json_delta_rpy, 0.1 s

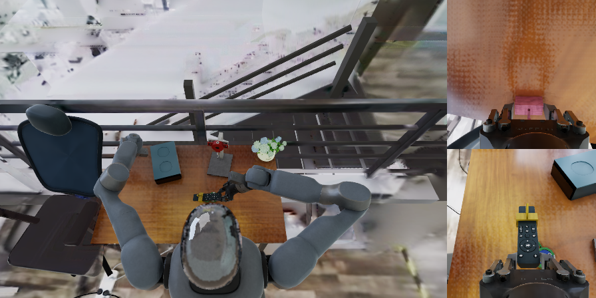R 365 5 138, 5 57 -82, 100 -9 0, 37. L 560 575 14, -15 48 -87, -96 -29 0, 48. Camera -94 -32 1268, 55 1 -84, -1 -100 -1

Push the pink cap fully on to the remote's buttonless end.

{"right": {"grip": 0.00}, "left": {"grip": 0.05}}
